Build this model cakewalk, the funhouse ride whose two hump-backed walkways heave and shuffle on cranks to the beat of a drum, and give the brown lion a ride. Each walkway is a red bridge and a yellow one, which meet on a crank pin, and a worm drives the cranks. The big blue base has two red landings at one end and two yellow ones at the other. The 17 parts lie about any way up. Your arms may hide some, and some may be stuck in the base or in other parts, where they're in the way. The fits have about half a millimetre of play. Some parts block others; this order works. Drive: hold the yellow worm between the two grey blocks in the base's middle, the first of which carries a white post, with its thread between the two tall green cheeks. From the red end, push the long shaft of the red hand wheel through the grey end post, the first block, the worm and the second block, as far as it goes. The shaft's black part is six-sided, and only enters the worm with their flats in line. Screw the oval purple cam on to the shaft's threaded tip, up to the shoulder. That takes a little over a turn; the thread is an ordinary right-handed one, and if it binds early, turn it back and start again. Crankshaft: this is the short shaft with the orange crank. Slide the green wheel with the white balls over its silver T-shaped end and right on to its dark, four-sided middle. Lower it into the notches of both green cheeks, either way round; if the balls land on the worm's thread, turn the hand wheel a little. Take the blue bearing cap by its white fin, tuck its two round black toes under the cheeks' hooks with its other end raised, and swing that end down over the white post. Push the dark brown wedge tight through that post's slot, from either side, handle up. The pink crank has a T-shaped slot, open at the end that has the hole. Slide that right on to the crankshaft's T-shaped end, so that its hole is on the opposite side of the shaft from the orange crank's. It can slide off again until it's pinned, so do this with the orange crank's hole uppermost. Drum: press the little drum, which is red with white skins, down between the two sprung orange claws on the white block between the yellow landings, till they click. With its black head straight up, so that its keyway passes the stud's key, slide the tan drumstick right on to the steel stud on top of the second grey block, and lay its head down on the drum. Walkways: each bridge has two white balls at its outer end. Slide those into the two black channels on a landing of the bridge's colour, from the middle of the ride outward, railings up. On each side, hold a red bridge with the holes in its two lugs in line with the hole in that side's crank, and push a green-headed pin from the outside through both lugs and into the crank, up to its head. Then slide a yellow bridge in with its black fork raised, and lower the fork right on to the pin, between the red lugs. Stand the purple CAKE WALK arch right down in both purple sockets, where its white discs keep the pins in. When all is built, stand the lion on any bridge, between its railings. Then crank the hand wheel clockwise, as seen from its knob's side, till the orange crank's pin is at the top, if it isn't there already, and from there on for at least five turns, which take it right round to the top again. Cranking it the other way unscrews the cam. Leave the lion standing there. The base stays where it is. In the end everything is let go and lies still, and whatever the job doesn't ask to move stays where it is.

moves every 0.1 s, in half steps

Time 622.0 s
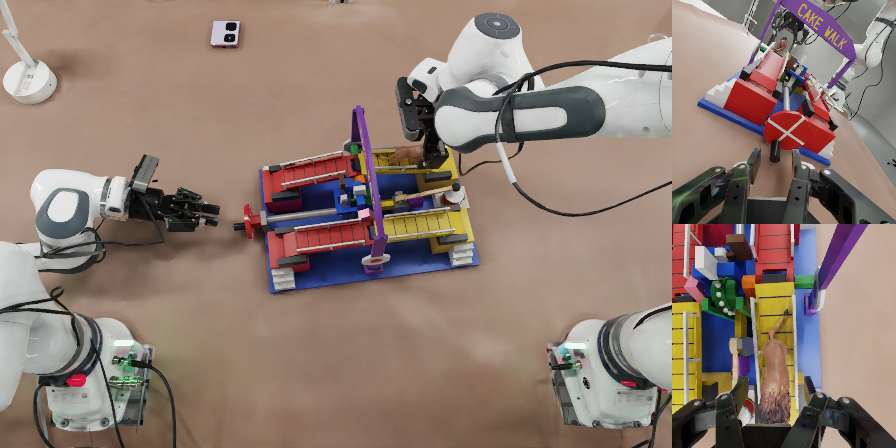C569 R543726376482598493486504599066e618596303 L433744347595531492511446416038e292667287

L494508489504502509500e525386571
L493508487504504509500e533386565
L491508485506504509500e538388560
L490510488506502509500e541394555
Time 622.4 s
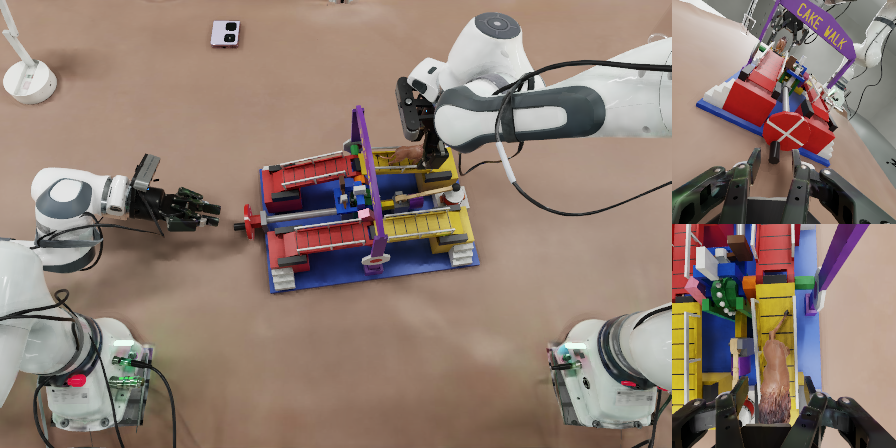C569 R543726376482598493486504599066e618596303 L434743347594532492511446416038e296655297

L490510490506502509500e546398552
L490510490503502507500e550400552
L490508492503502507500e556404550
L491506494503504506500e560404550
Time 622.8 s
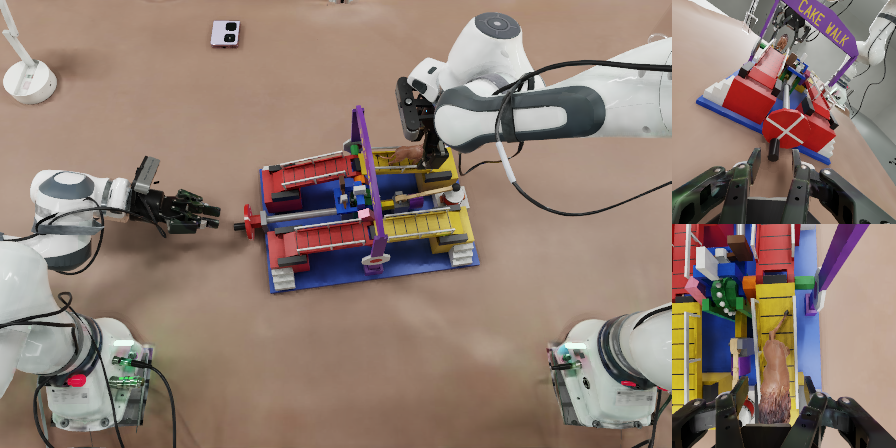C569 R543726376482598493486504599066e618596303 L434744345594533492512447416038e301643304

L489504498505504505500
L491502504505502503500
L492500510
L494496511
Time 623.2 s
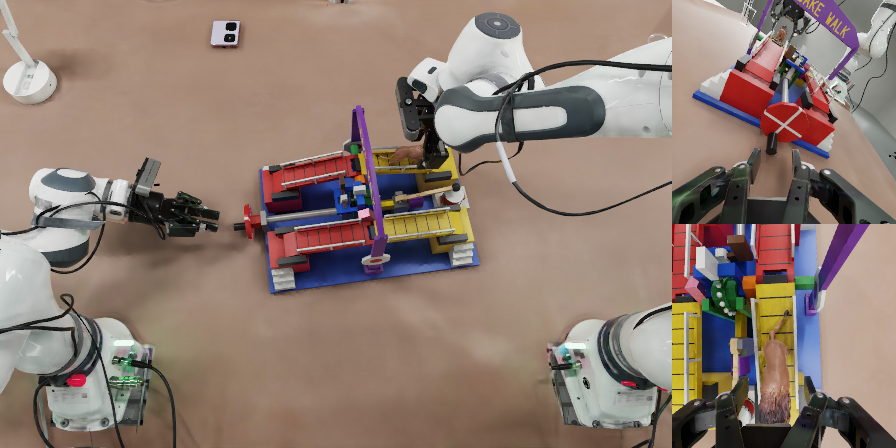C569 R543726376482598493486504599066e618596303 L433745344593537491512447416038e306637307

L496496513
L496496513
L496496513
L496496513
L496496513
L496496511
